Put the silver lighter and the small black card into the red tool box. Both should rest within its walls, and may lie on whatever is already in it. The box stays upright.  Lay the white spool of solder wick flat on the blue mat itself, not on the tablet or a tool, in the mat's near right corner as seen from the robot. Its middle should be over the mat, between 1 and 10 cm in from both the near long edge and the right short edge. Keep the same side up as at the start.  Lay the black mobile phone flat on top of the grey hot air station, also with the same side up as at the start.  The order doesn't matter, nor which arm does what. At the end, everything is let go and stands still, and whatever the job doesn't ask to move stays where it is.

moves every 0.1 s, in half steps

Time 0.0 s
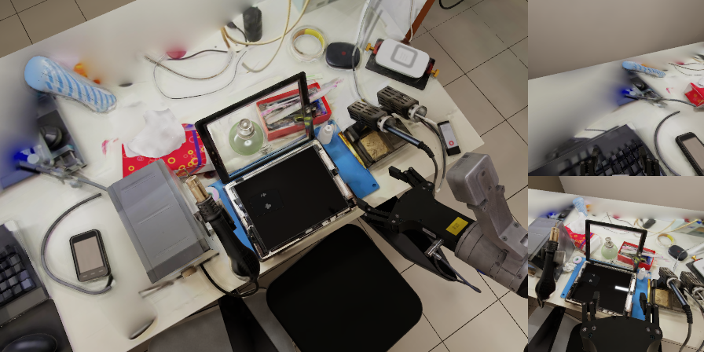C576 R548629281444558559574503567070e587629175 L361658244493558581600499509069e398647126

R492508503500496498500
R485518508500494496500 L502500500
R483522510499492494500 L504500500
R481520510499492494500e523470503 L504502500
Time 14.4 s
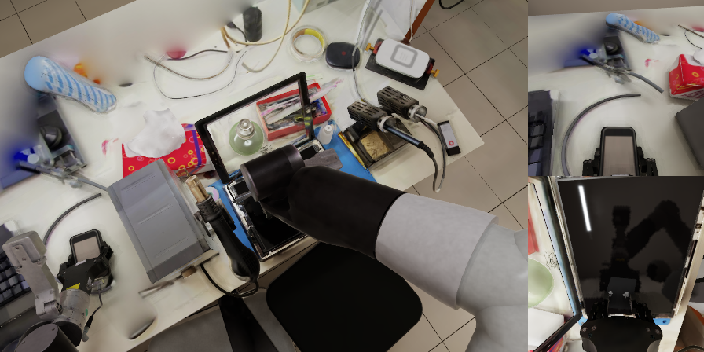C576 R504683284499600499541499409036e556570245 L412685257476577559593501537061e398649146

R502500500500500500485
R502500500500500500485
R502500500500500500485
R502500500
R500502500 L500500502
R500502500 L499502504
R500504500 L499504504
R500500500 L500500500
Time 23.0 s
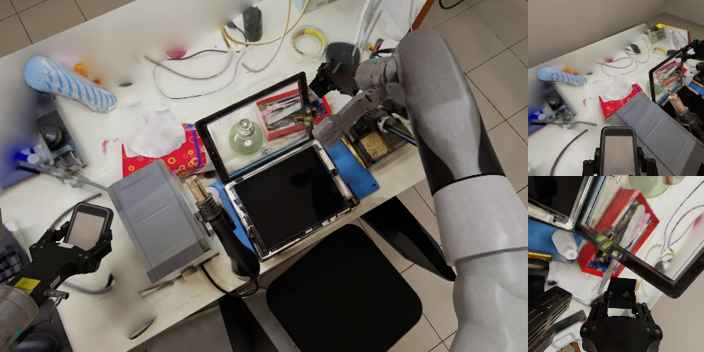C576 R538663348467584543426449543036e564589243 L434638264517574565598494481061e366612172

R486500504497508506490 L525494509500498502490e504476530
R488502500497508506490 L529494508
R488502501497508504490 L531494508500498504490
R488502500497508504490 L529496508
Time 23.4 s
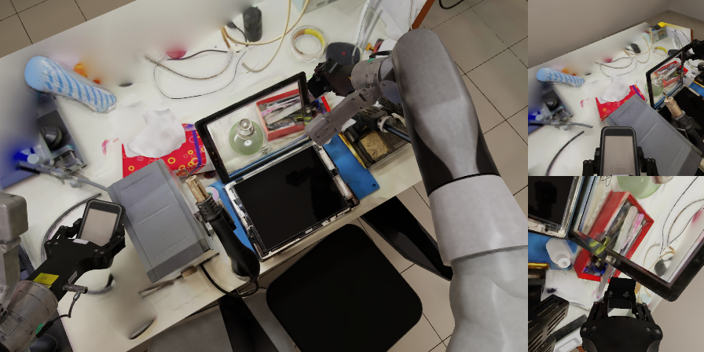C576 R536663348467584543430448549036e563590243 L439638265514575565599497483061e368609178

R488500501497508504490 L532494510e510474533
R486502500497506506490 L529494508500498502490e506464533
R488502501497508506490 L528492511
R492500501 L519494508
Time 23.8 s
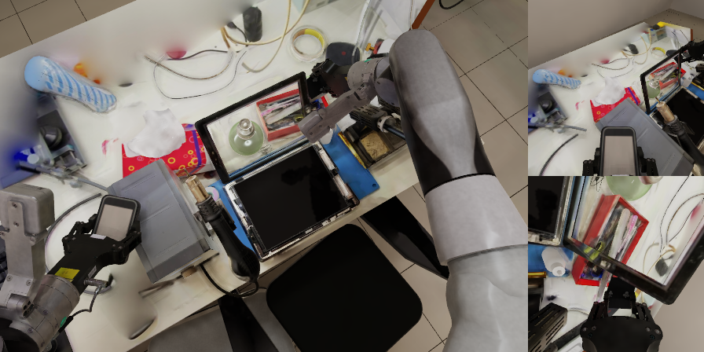C576 R535664348467584542435447555036e563591243 L445637267512575565599498484061e371605184

R492500499498504502490 L517500506500498500490
R489504495497504504490 L521504507500496502490e509464527
R489506493495504507490 L531506506500496502490e512456533
R491504493495506507490 L526502511
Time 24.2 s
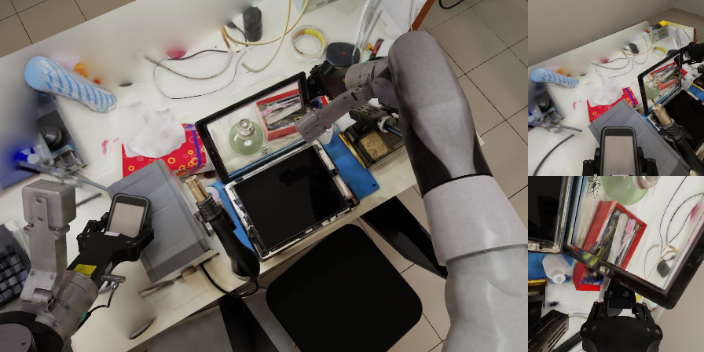C576 R534666346466585541438447558036e563591243 L449639268510576565599499487061e373600189

R489504493495506507490 L527504509500498502490
R491504493495506505490 L523504509e517472526
R493504495495506505490 L523502507500498502490e513460527
R492502497497504504490 L517500508
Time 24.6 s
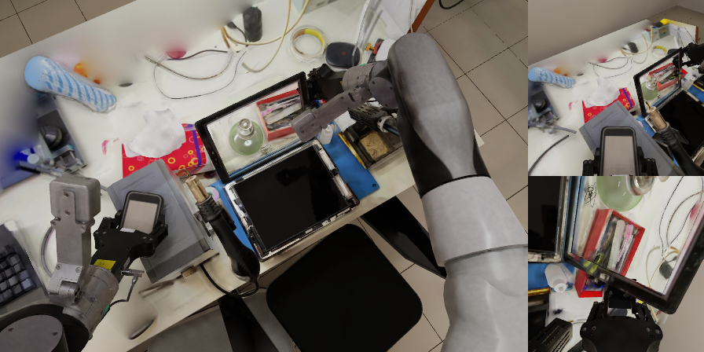C576 R532667345465585539442448563036e563592243 L454640269508576564599500488061e377596194

R494502497497504504490 L519502506500498502490
R492500497 L513502506e510472517
R494502497497502504490 L511502505e503464512
R493504493495502505490 L503498506
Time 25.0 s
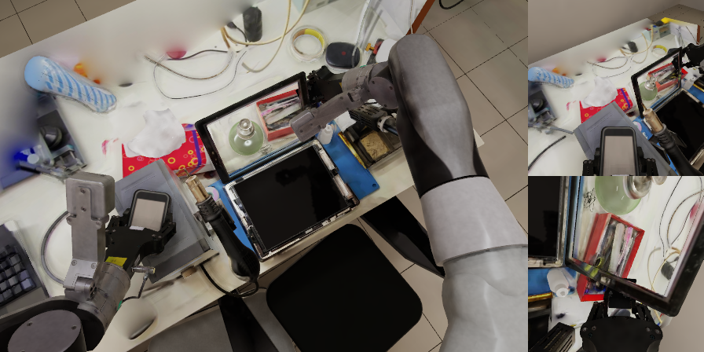C576 R532668344464586537445449566036e563592243 L456641270506577564599501489061e379592197

R493506493497502504490 L504502501
R493506493497502504490 L504502501500502500490
R495504493497502504490 L504502503e500472504
R497502494497502504490 L504502503e501466506
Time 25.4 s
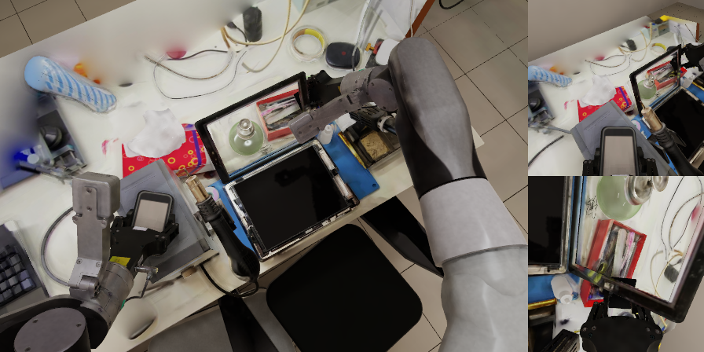C576 R531669342463586535447449568036e563593243 L457642270507577563599501488061e379589197

R497502494497502504490 L501496506
R498502496497502504490 L502498502
R498502496 L504500501
R495504495499502504490 L506502501
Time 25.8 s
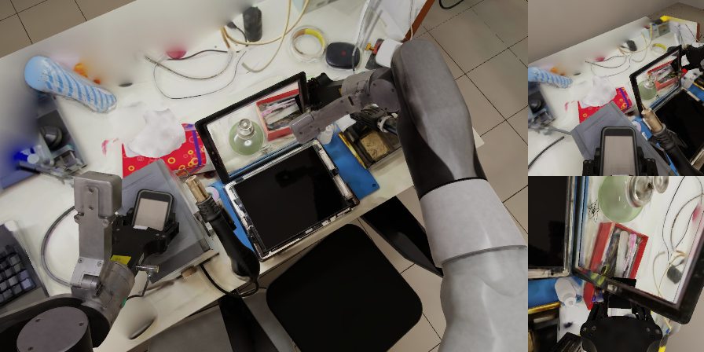C576 R531671340461586533449450570036e563594243 L457643270507577564599501488061e379587198

R493504495497502504490 L504502501e502480504
R498502496 L504502501e502476504
R494502497498502502490 L503498506
R493502495497502504490 L504500503
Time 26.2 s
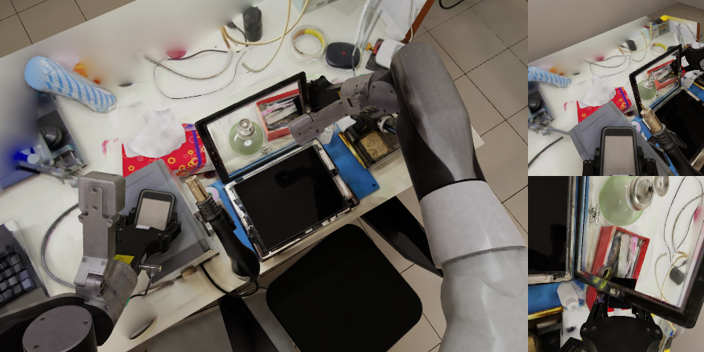C576 R531672339460586532450451572036e563594243 L458643271507577564599501488061e380585198

R495502495497502504490 L504500501500502500490
R498500496
R496500499
hold
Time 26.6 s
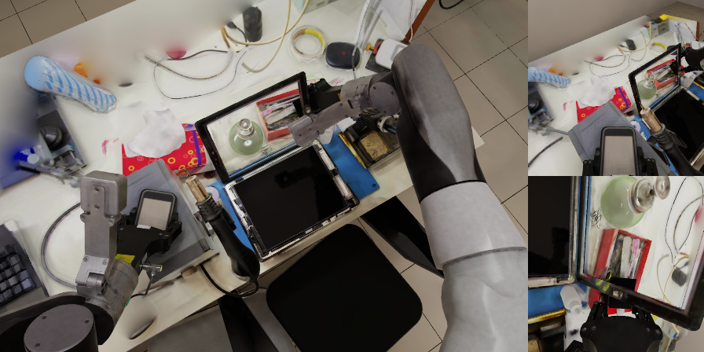C576 R530673338460586531451451573036e564595242 L458644271507577563599501488061e380585199

R496496502500500502514 L502498502500500498514
R497496504500500502510 L502500502500500498510
R496496502500500502507 L500500502502500500507
R496498500 Le500490500
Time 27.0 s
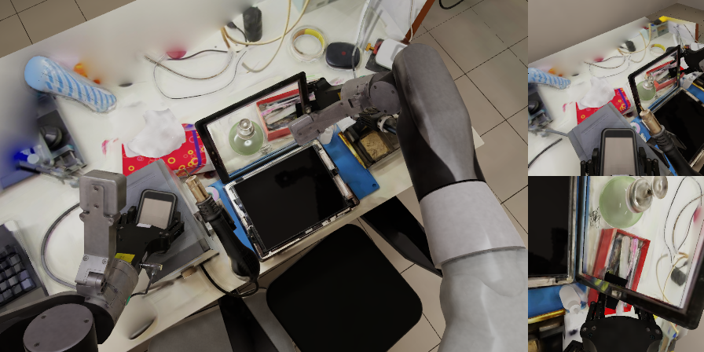C576 R530672338459586531452451573045e563595243 L458643271507577564599501488068e380584199

Le500490500
hold
hold
hold
hold
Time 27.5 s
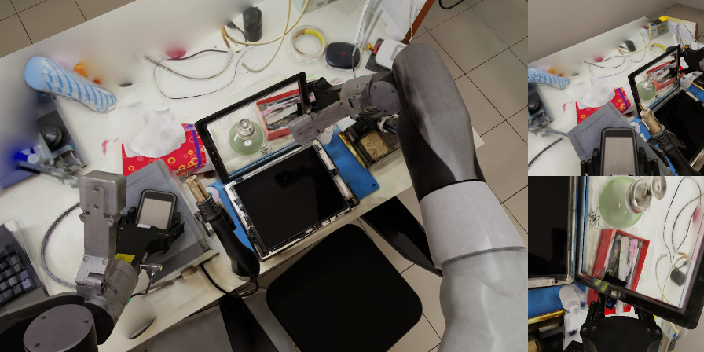C576 R530672338459586531452451573045e563595243 L458644271507577564599501488068e380583199

hold
hold
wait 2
R508484503500504500500 L500486498
R519470508500508500500 L498472498
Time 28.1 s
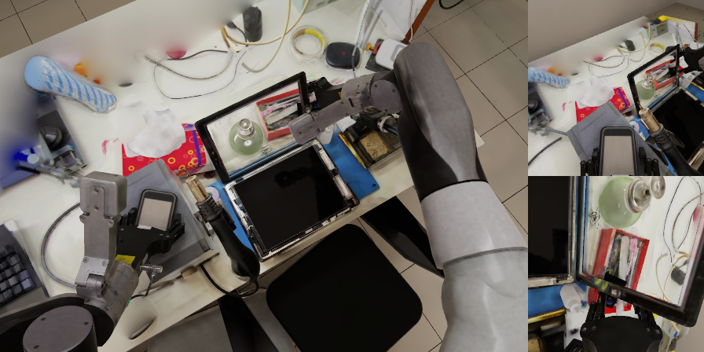C576 R531671339460586531453452574045e564594242 L458642270508577564599501487068e380583199

R524468513500512500500 L496472500
R524476511500512500500 L492482501
R523480507500512500500 L492488499
R525480509498512500500 L492486501
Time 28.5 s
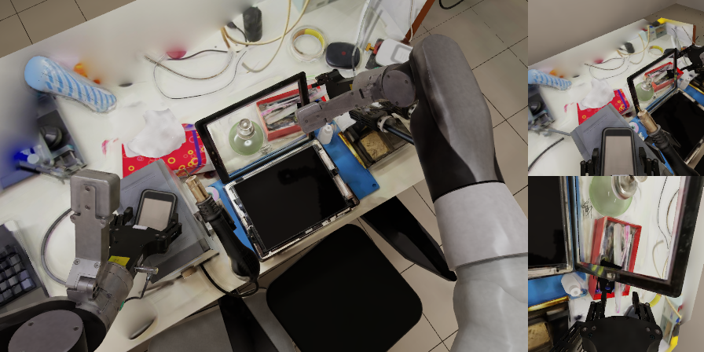C576 R536666340463587534460452578045e566592241 L458639270508577564599501487068e379581198

R523478509498512500500 L494486501
R521480509500512500500 L494486499
R519482506500512500500 L485486494
R519484504498512500500 L477486491502498500500
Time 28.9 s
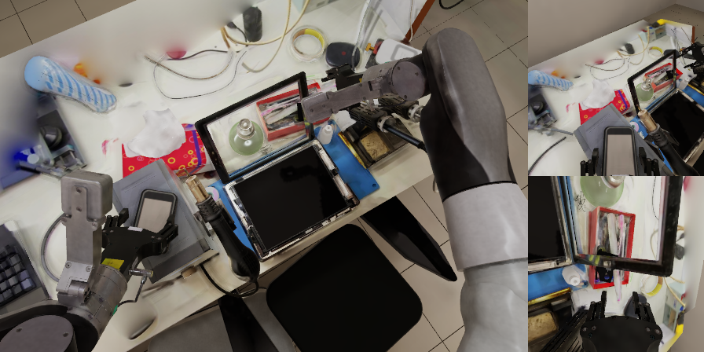C576 R540663341466587535466453582045e567591241 L457637269508577564599501487068e378580197

R517484504498510502500 L472486487e479482480
R519486504498510502500 L472484487502496500500e479480480
R521486503498512500500 L472484487
R519486504498512500500 L472488487502496500500
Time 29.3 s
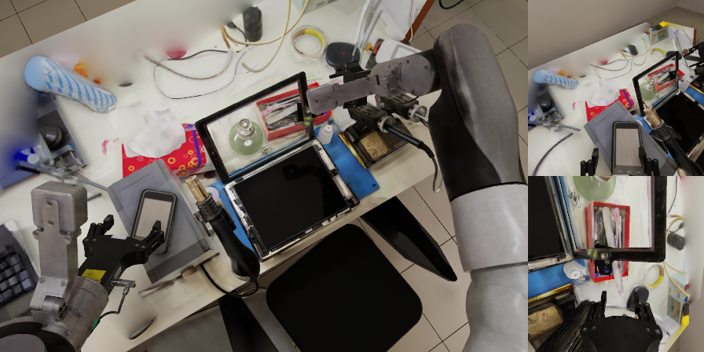C576 R543661342468587536473455585045e568590240 L452634266507576565599500489068e374577193

R517486504498510502500 L472486487
R512490502500506502500 L481490492
R512490502500508500500 L481492492502498502500
R512490502498510500500 L476492489504496501500
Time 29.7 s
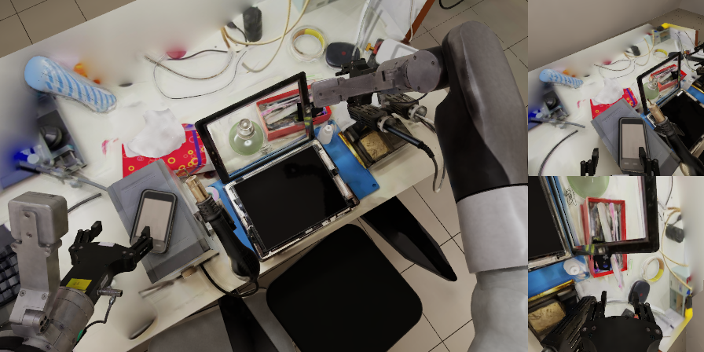C576 R546659342469588537479456587045e569589240 L448632264506575566599501490068e371576190

R512488502498508502500 L472492487
R514490502498510502500 L470494486e479486474
R516490502498510500500 L470494486502498500500e478486472
R514490500498508500500 L470494486502496500500
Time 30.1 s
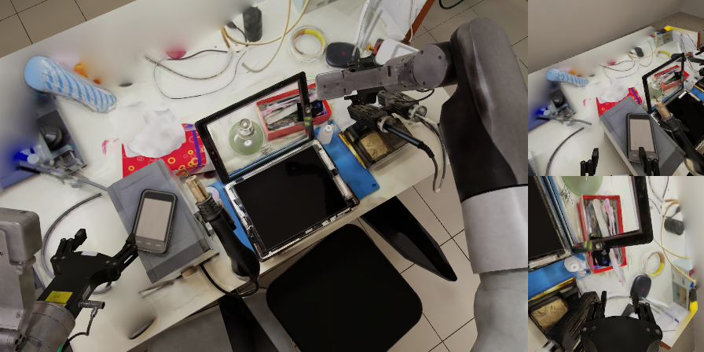C576 R548658342471588537485457589045e570589240 L443631261505574567600501491068e367575185

R514488502500510502500 L472494485
R514488502500510502500 L472494485502496500500
R510492501500506500500 L481496490
R510492501498506500500 L479496491
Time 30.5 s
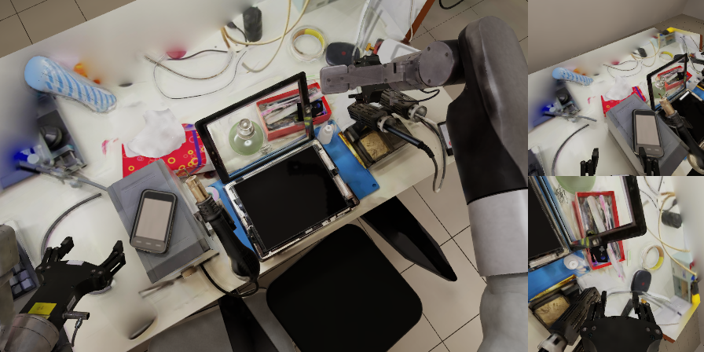C576 R551656342472588538490458590045e571588239 L439630258505573568600500493068e364575181

R512492500498508502500 L474496487502498502500
R514490502498510502500 L472494485504496501500
R516490502498510502500 L472496485
R516488502498510502500 L470496486e484490466
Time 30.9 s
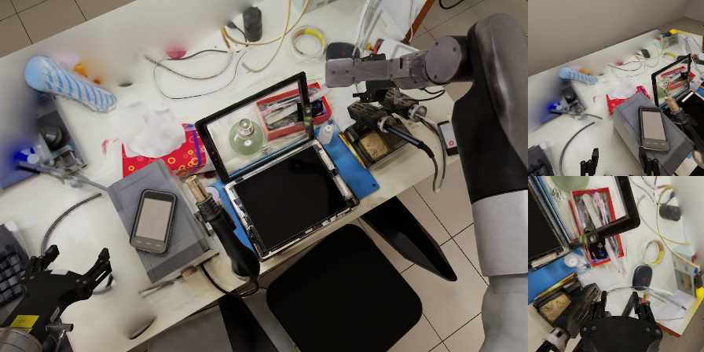C576 R553655342473589538496460591045e571588239 L435629255504572569600501494068e361575175

R518490502498510502500 L472496485502498500500e484490466
R516490502498510502500 L470494486504496500500
R518490500498510500500 L472494483
R512492500500508500500 L481496490
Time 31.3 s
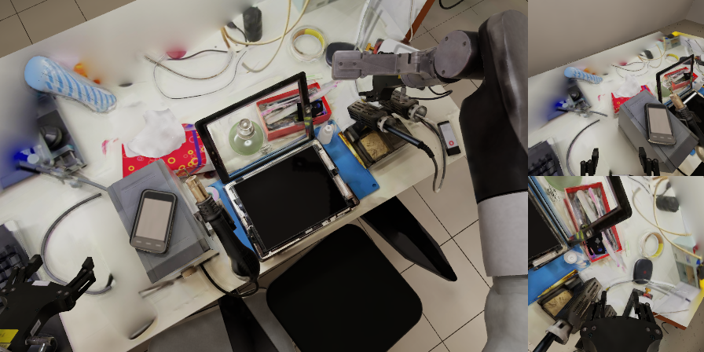C576 R556654342475589538503461592045e572587238 L430628252503571570600500496068e358574169

R516492500500510502500 L492498497
R524488501499516504500
R530486500497518504500
R530486498497518504500 L496500500
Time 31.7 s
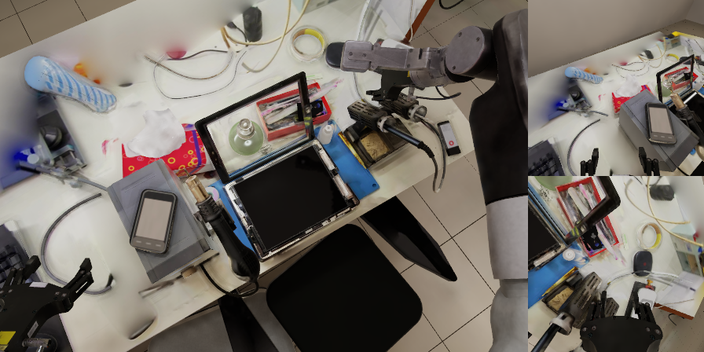C576 R560652342477589539514463592045e573587237 L429628251503571570600500496068e357574168

R520490499498512502500 L496500500
R520492499500510502500
R524492497499514504500 Le502488500
R532490496499518504500 Le502486500
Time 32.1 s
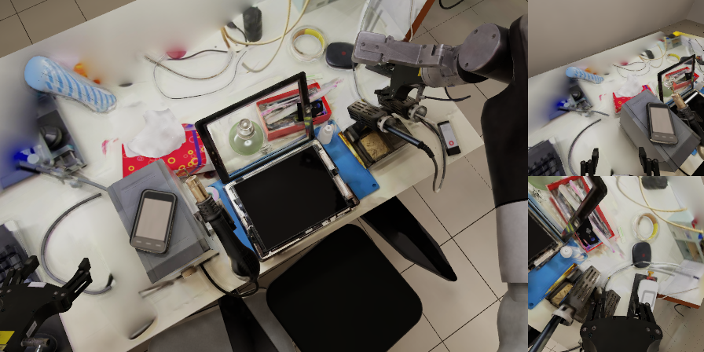C576 R565651341479589540523465591045e575586236 L429628252502571570600501496068e357573168

R532490496499518504500
R524492497499514504500
R524494497499514504460
R528496495499514504460
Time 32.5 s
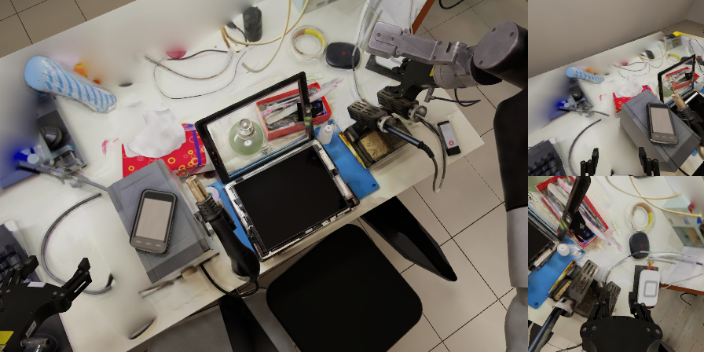C576 R570649340480589541534467588022e576586235 L429628252502571570600501496068e357572168

R532496494499516504469
R532498494499516504488
R528498495499514504500
R527500493499514504500
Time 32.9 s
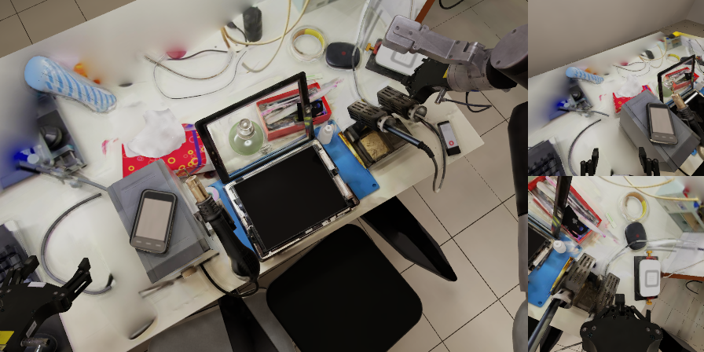C576 R575649339481589541544470585000e578586233 L429628252502571570600501496068e358572168

R531502492499514504500
R533502492499514504500
R533502492499516504500
R533504492499516504500
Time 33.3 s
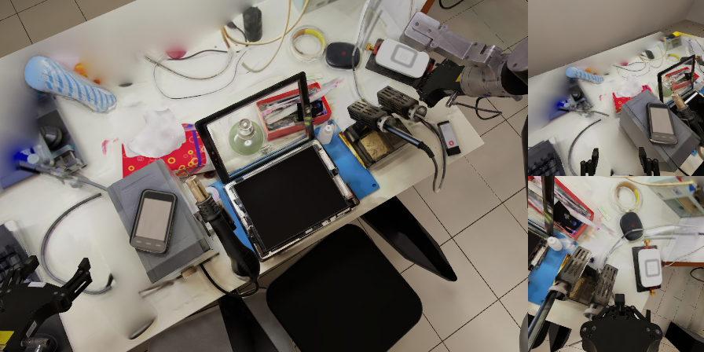C576 R580650337482589542554473580000e580586232 L429628252502571570600501496068e358572168

R524502495500510502500
R524504495500510502500
R525506491500512504500 Le502488502
R531510490499514504500 Le502488502
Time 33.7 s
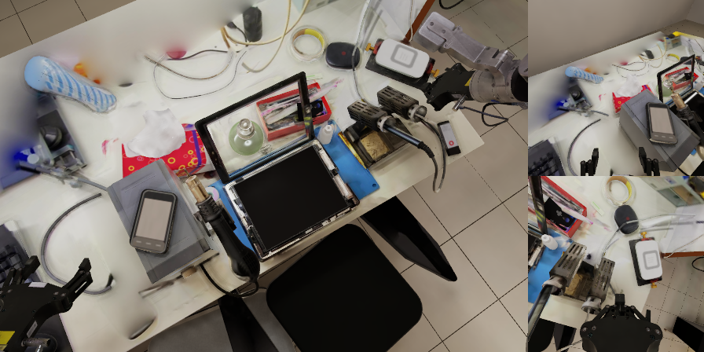C576 R585651336483589543560475576000e582587230 L429628251503571570600500496068e358571168

R531510490499514504500
R531508490500514504500
R527506491500512502500
R525510489500512502500
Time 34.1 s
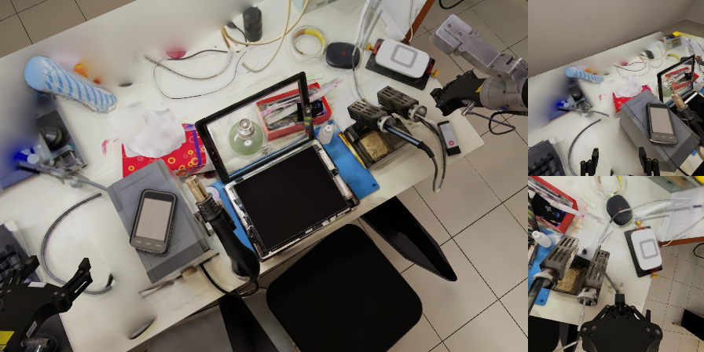C576 R590652334485588544568477570000e584587228 L429628252503571570600501496068e358571168

R523512491500512504500
R529514488500514504500
R529514488500516502500
R529516486500514502500
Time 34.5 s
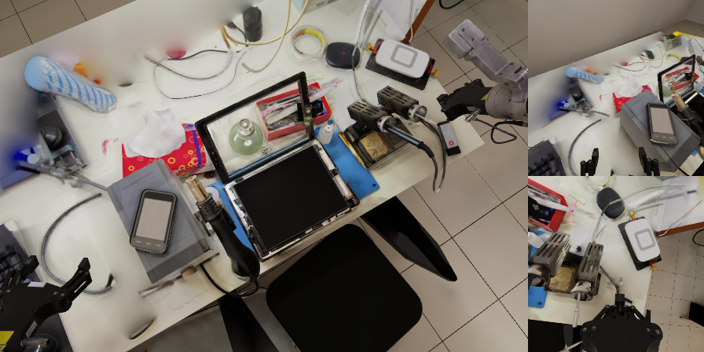C576 R595655332486588546575478562000e586588225 L429628252502571570600501496068e358570168

R521512489500510502500
R523514489500510502500
R521516489500512502500
R527518487500514502500
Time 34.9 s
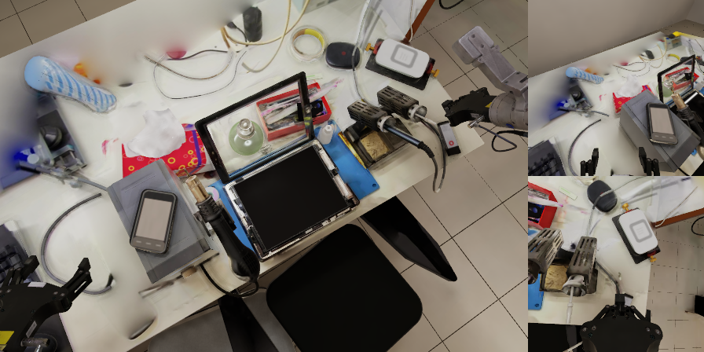C576 R598658330488587548580480556000e588588223 L429628252502571570600501496068e358570168

R525518487502514504500
R526518485502516502500
R520516485500512500500
R519516488500510502500
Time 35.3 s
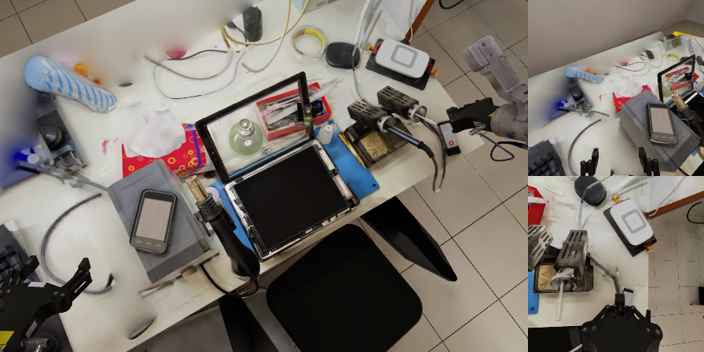C576 R602661328491586550586481548000e591589220 L429628252502571570600501496068e358570168

R521520489502512502500
R525522487502514500500
R520522485500514500500
R520522485500514502500
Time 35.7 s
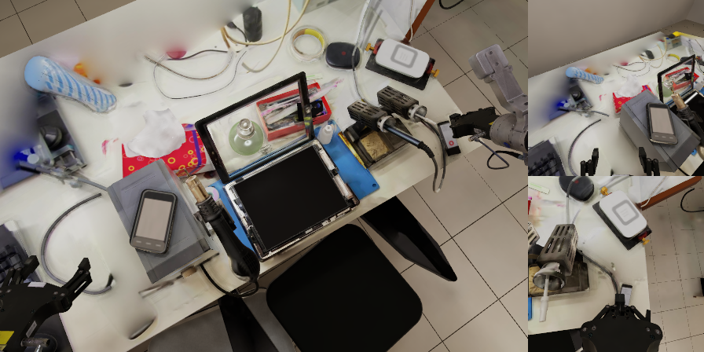C576 R606665326494585553590482539000e592589217 L429628252502571570600501496068e358570168

R519520488502510502500
R521520487502510500500
R519522488502512500500
R519526488502512500500
